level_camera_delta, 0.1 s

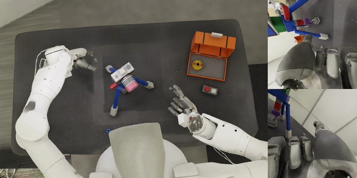R 168 1353 339, -68 -20 70, 17 -98 -12, 55, tips -53 -65 199, -50 -129 198, -23 -77 97, -4 -81 91, 15 -88 82. L -180 1392 459, 62 70 -35, -19 57 80, 58, tips -50 65 200, -50 135 199, -21 75 100, -1 76 94, 18 83 84. Camera 1538, 0 97 24, 100 0 0

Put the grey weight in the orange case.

R488499498492500509502t500500500i500500500 L500500500500500500499t500500500i500500500
